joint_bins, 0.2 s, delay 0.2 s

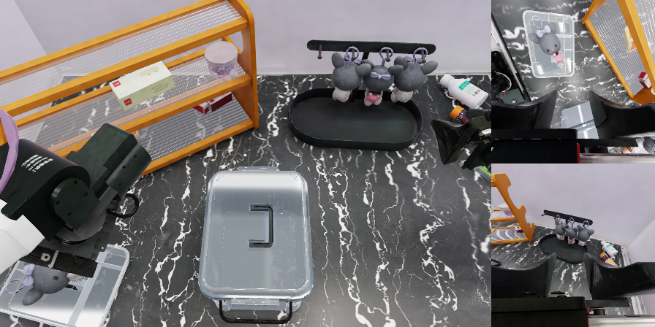R joints -8 81 35 48 -27 0, 422 -291 217, 95 32 4, 32 -95 2, 57. L joints -27 75 72 -85 -35 -109, 225 266 183, 28 50 -82, 96 -19 21, 65. Camera 4 0 705, 56 7 -83, 4 -100 -6

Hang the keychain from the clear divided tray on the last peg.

128 128 128 127 129 128 159 149 130 121 134 139 126 157
